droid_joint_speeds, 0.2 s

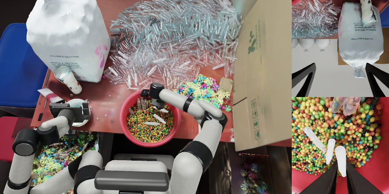R joints -53 28 -69 -97 7 79 -59, 390 -90 104, -21 -1 -98, 91 -37 -19, 15. L joints 46 71 124 -142 11 -67 -76, 279 257 447, 80 4 -60, -4 100 2, 89. Camera 5 -41 1182, 38 3 -92, 4 -100 -1

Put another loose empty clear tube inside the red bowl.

[0.17, -0.03, 0.02, 0.07, -0.01, -0.04, 0.12, 0.91, 0.00, 0.00, 0.00, 0.00, 0.00, 0.00, 0.00, 0.01]
